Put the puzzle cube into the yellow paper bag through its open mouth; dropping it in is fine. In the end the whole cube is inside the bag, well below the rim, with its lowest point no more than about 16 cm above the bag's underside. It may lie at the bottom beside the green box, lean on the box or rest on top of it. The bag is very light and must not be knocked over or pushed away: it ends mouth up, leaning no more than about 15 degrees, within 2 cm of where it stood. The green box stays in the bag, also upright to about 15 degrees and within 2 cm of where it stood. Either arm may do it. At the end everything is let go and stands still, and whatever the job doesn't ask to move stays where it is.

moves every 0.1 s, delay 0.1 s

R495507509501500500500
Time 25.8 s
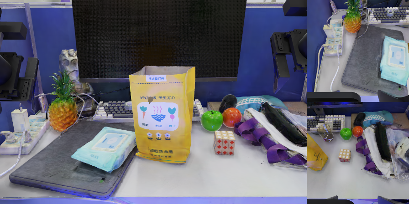C520 R576544394498569573600502501074 L423554392499565576600501501072

R489513519502501500500
R485524525502502499500
R482540526499504500500
R484553525495505500500
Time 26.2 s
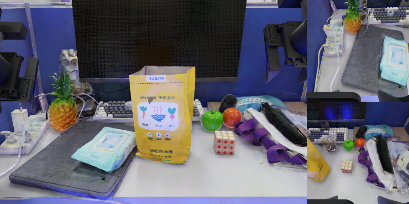C520 R572540402497558581600501502074 L423554392499565576600501501072

R485558524494506500500
R486556524496507499500
R485555523498507499500
R491549513496506499500
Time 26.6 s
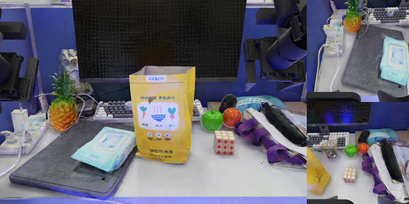C520 R565549412500553585600501500074 L423554392499565576600501501072

R492552512495506499500
R491553516497506499500
R487558520498506499500
R491557510494505498500
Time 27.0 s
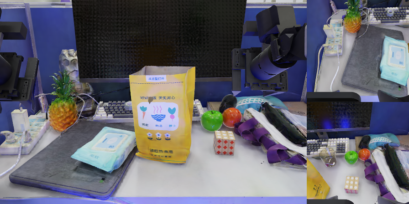C520 R561555421503546589600502496074 L423554392499565576600501501072

R494559508494505498500
R494557512497505498500
R492560512497505498500
R493567507494504498500
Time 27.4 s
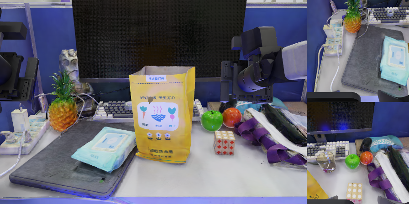C520 R557563428506540591600501493074 L423554392499565576600501501072

R496564502493504498500
R498557500493504498500
R498551497494503499500
R498547495493502499500
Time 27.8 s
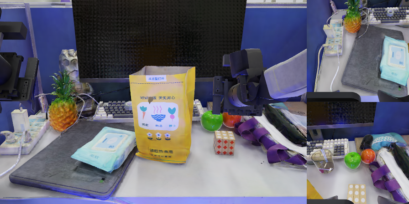C520 R555573433509538592600501490074 L423554392499565576600501501072

R499546493492502499500
R500544492492501499500
R499543491492501499500
R499543491492501499500
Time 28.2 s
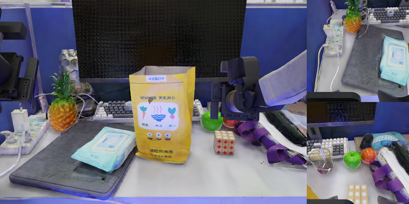C520 R555577434510537592599501489074 L423554392499565576600501501072

R499543491492501499500
R499542490492501499500
R500539489492501499500
R500536488492501499500
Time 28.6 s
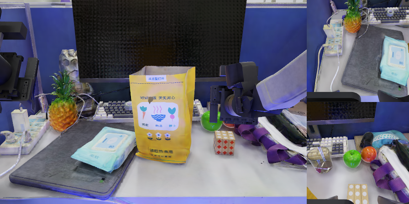C520 R555580435510537592599500489074 L423554392499565576600501501072

R500534488492501499500
R499534489492500499500
R499534489492500499500
R499534489492500499500
R499529490493500500500
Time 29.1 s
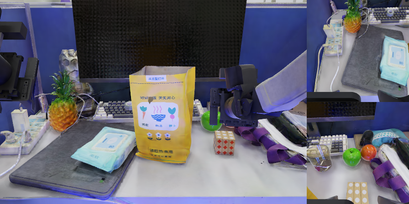C520 R555583434511539592599500489074 L423554392499565576600501501072

R499516494496501500500
R500504498
hold
hold
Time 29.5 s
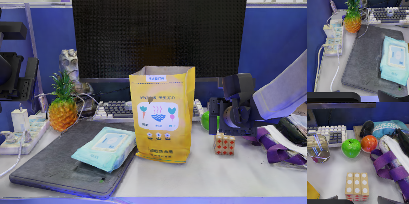C520 R555589432511543590599499488074 L423554392499565576600501501072

hold
R501507507
R501513514
R501519522500501500500
R502512527503502501500
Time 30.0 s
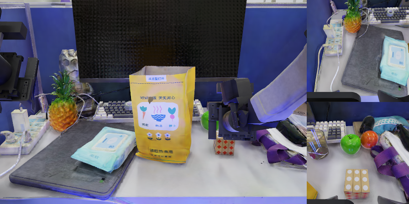C520 R555595432512546588599497488074 L423554392499565576600501501072

R501499529505501501500
R503493527506501501500
R505492526506501501500
R506494523505501501500
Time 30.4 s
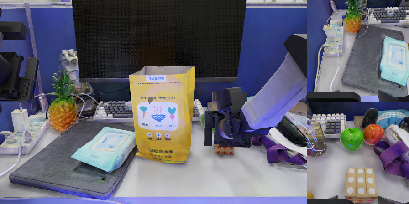C520 R554601437512546588599497488074 L423554392499565576600501501072

R505494521504501501500
R504491518505500501500
R503489518505500501500
R504490518505500501500
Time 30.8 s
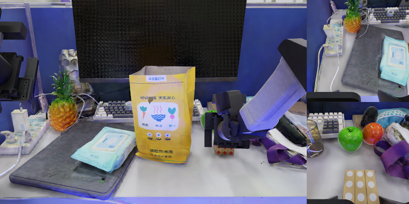C520 R555603440513546588599497487074 L423554392499565576600501501072

R504492519504500501500
R504493519504500501500
R503491517504499501500
R502488515504499501500
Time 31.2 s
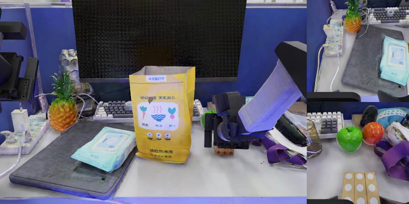C520 R555605441514546588599497486074 L423554392499565576600501501072

R502487514505499501500
R502486514505499501500
R502487514504499501500
R502488513504499501500
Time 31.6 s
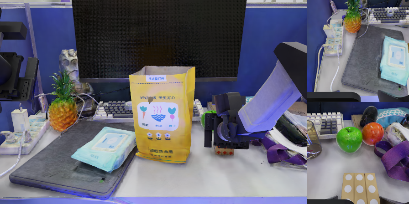C520 R555605442514546588599497486074 L423554392499565576600501501072

R502489510503499501500
R500494505
R499497503501499500460
R499498502501499499460
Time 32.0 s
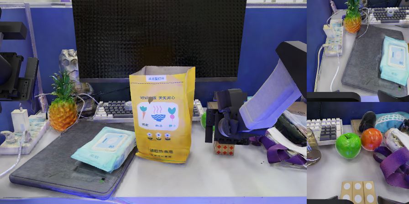C520 R556602445513544589599499486066 L423554392499565576600501501072

R499499501500499499460
R500500500500500499460
R500500500500500500460
R500500500500500500460
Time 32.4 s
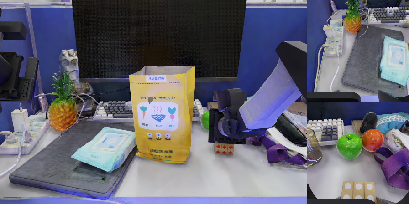C520 R556602445513543589599499486053 L423554392499565576600501501072

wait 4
R500489495
R499479490
R498461481
R497444474502498500490
R494427470505497501490
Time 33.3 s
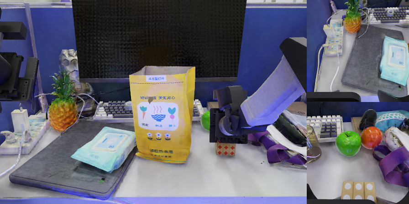C520 R556600442513547587599497487053 L423554392499565576600501501072

R489422466506495501490
R485427463504494501490
R483435460503493501490
R482440461502493501490
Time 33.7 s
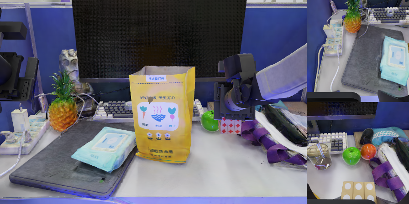C520 R555576433510544589599498490053 L423554392499565576600501501072

R480438462503492501490
R477434465504492501490
R474425469507492502490
R471419471508493503490
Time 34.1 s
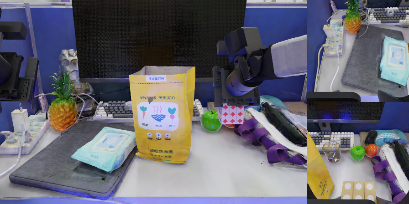C520 R550563421504548588600496498053 L423554392499565576600501501072

R471420470508493503490
R471426473508495504490
R472433475507497503490
R473442479506499503490
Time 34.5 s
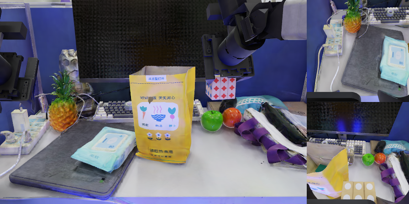C520 R539542413494546589600496509053 L423554392499565576600501501072

R474448484506501504490
R476461491505503503490
R477474496502504502490
R487489498500504501490
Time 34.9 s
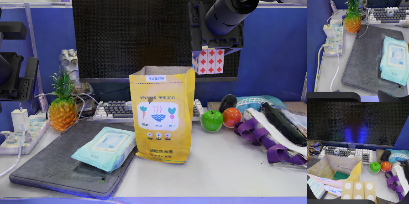C520 R529526408489542590599497513053 L423554392499565576600501501072

R496494498501504502490
R503495497502504502490
R503494496502504502490
R503494496501503502490
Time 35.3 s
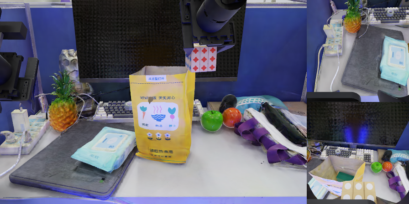C520 R526526409490542590599497512053 L423554392499565576600501501072

R502494496501503502490
R501494496501502502490
R501494497
R501494497
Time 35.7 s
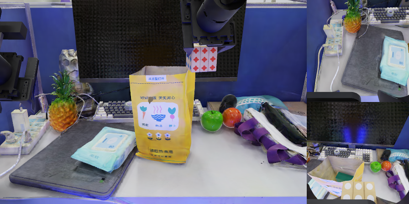C520 R526526408492542590600498510053 L423554392499565576600501501072

R501494497
R501495498
R501496498
R501497498
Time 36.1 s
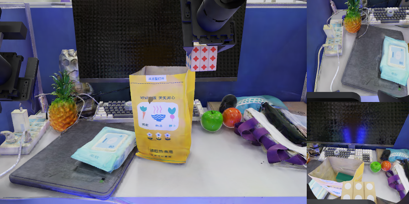C520 R526525408493542590600498509053 L423554392499565576600501501072

R501497498
R501497498
R501498499
hold
hold
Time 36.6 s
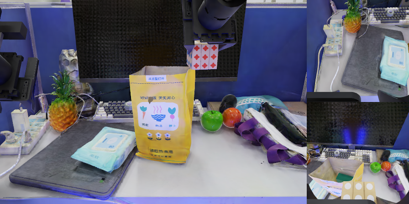C520 R526524408492541591600499509053 L423554392499565576600501501072

hold
R493501510501500500490
R485501520502501500490
R477502532504502499490
R471510541503503498490
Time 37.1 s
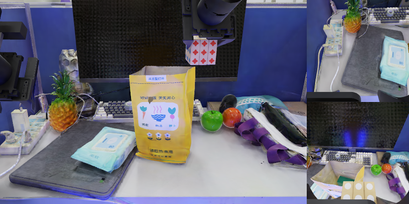C520 R525520410492538592600501509053 L423554392499565576600501501072

R474518539501504496490
R475518539501504496490
R475513540503504497490
R476509538504504498490
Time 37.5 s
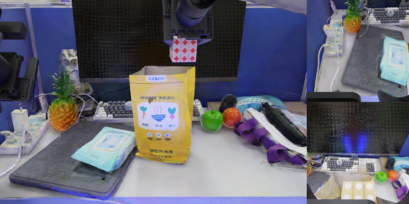C520 R516522421494534594600500506053 L423554392499565576600501501072

R477516536502503497490
R479522534500502496490
R482524530499501496490
R488530522498501496490
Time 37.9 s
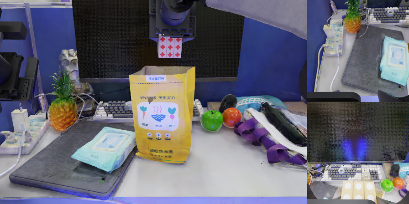C520 R508522431496530595600502503053 L423554392499565576600501501072

R494532515498501496490
R497532512498500496490
R500539509496500495490
R502536506495500494490
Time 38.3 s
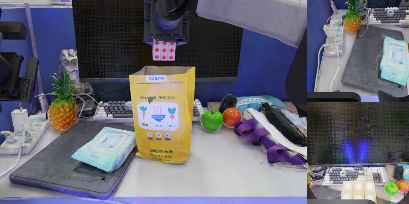C520 R506525434496528596600502503053 L423554392499565576600501501072

R504528505496500496490
R505521504498500497490
R505522504498500497490
R508521503497500497490
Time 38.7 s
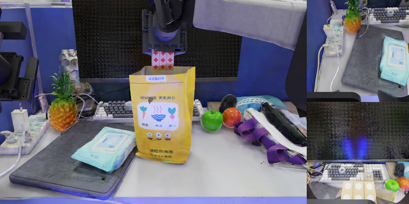C520 R505531435497530595600501503053 L423554392499565576600501501072

R508515502498500497490
R508510502
R508507502
R507506501
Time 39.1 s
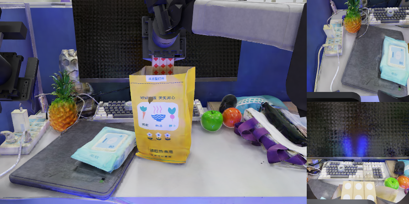C520 R505534436497531595600500503053 L423554392499565576600501501072

R507507501
R505507501
R502505501
R500503500
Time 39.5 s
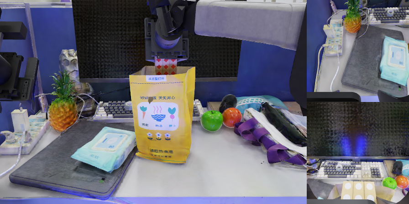C520 R507535436498531595600498502053 L423554392499565576600501501072

hold
hold
hold
hold
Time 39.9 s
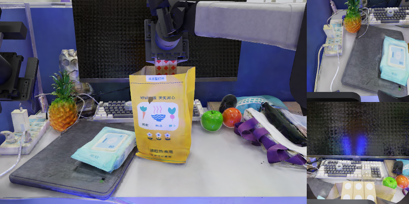C520 R507536436497532595600498503053 L423554392499565576600501501072

hold
R500499500500500500521
R500500500500500500521
R500499500500500500520
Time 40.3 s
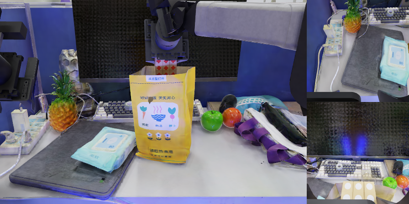C520 R507536436497531595600498503063 L423554392499565576600501501072

hold
R500503501
R499504501
R499503501
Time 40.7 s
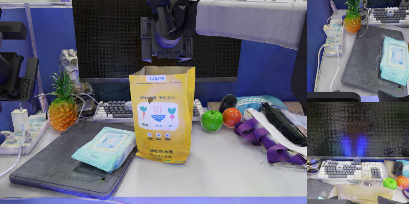C520 R507535436497531595600498503074 L423554392499565576600501501072

R499495493
R499486485498500500500
R499476471497500501500
R497460461498501503500
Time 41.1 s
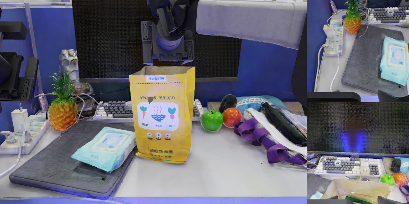C520 R509537433499536593600494504074 L423554392499565576600501501072

R494455460501501506500
R493457467503502507500
R497470475502503506500
R499481482501503504500
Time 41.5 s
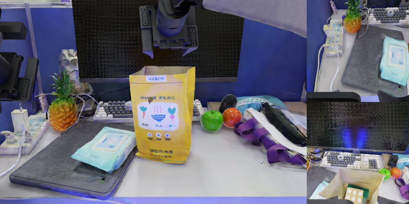C520 R508528421497540591600495506074 L423554392499565576600501501072

R498488486501503504500
R497488487501502503500
R498486487502502503500
R498485487502502504500
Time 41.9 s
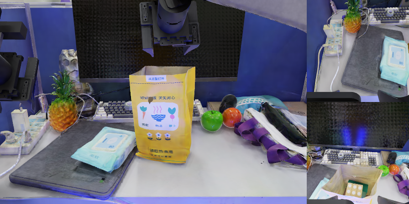C520 R508527417498543590600495505074 L423554392499565576600501501072

R498484487503502504500
R499486487502502503500
R499488489502502503500
R499491493502502502500
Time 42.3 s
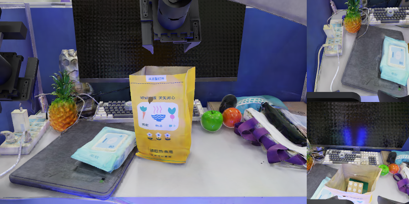C520 R508525414497542591600496505074 L423554392499565576600501501072

R498493495502502502500
R498494496501502502500
R498495496
R498494497502502502500
